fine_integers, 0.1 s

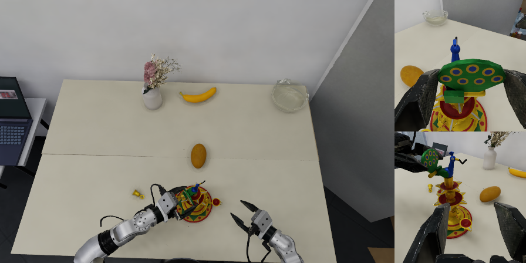R 260 -153 201, 64 75 -17, 76 -65 0, 45. L 294 6 205, 55 -80 -25, -82 -57 1, 64. Camera 72 -42 1107, 46 3 -89, 3 -100 -2
26032,-15331,20064,-18698,-8662,-15734,4536,29368,579,20455,18719,-9811,14433,6377

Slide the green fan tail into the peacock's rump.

26030,-15335,20069,-18698,-8666,-15738,4508,30104,1149,20454,18721,-9848,14426,2336
